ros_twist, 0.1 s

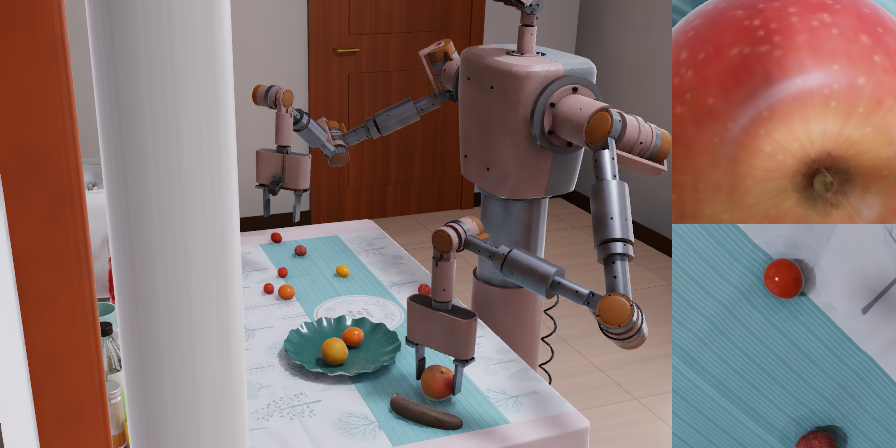R 502 -271 173, 7 7 -99, 71 -70 0, 78. L 360 377 34, 0 0 -100, -50 86 0, 78. Camera 989 1665 878, -29 -89 -35, -95 31 0

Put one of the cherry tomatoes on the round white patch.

right_twist: {linear: {x: 0.010, y: 0.010, z: -0.089}, angular: {x: -0.08, y: 0.07, z: 0.28}}
right_gripper: {position: 0.068}
left_twist: {linear: {x: 0.000, y: -0.003, z: 0.083}, angular: {x: 0.00, y: 0.00, z: 0.00}}
left_gripper: {position: 0.078}
